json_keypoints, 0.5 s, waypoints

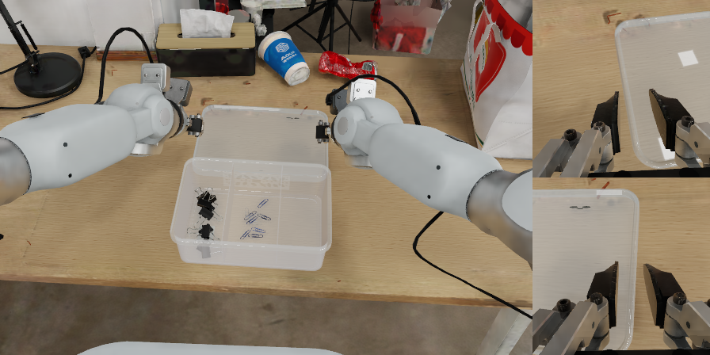R 826 -126 60, 66 10 -74, 5 -99 -9, 24. L 820 151 73, 65 -13 -75, -13 -99 7, 25. Camera 8 -15 865, 66 1 -75, 4 -100 1
{"right": {"points": [747.0, -137.8, 148.8, 825.2, -104.0, 61.5, 827.3, -147.5, 57.5]}, "left": {"points": [742.1, 166.4, 163.0, 817.4, 128.5, 74.7, 823.0, 172.7, 71.7]}}

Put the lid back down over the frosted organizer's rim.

{"right": {"points": [746.5, -137.0, 148.4, 824.7, -102.7, 61.2, 826.8, -147.4, 57.1]}, "left": {"points": [753.7, 167.5, 150.3, 829.2, 129.2, 62.3, 834.7, 173.6, 59.2]}}
